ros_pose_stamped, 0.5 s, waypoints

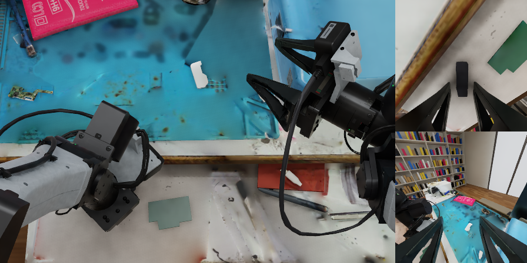R 330 -108 207, 57 81 -11, 81 -58 -9, 64. L 216 113 -38, 8 -9 -99, -73 -68 0, 42. Camera -3 13 858, 35 -4 -94, -2 -100 3
right_pose: {position: {x: 0.3296, y: -0.1077, z: 0.2065}, orientation: {x: -0.678, y: -0.311, z: -0.576, w: 0.333}}
right_gripper: {position: 0.0642}
left_pose: {position: {x: 0.2164, y: 0.1133, z: -0.0383}, orientation: {x: 0.915, y: -0.399, z: 0.056, w: 0.026}}
left_gripper: {position: 0.0420}

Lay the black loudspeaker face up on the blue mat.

right_pose: {position: {x: 0.3299, y: -0.1079, z: 0.2065}, orientation: {x: -0.677, y: -0.313, z: -0.576, w: 0.334}}
right_gripper: {position: 0.0633}
left_pose: {position: {x: 0.2097, y: 0.1172, z: -0.0432}, orientation: {x: 0.916, y: -0.399, z: 0.041, w: 0.025}}
left_gripper: {position: 0.0105}
